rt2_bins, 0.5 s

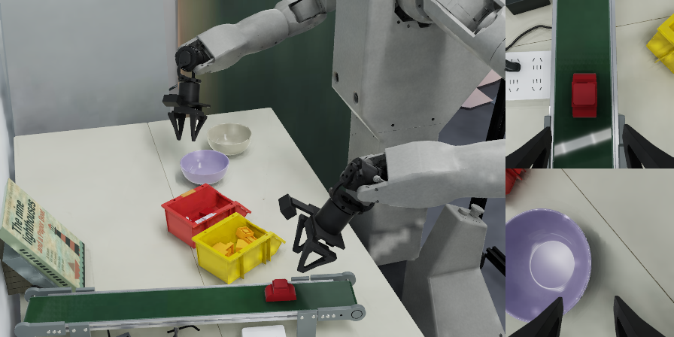R 477 -265 94, 20 48 -85, 77 -61 -16, 41. L 386 400 158, 52 -12 -85, -22 -98 1, 57. Camera 797 1475 1054, -24 -82 -52, -96 28 0

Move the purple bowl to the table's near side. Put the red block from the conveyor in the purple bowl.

0 127 133 119 128 128 128 136 131 127 122 129 128 128 92
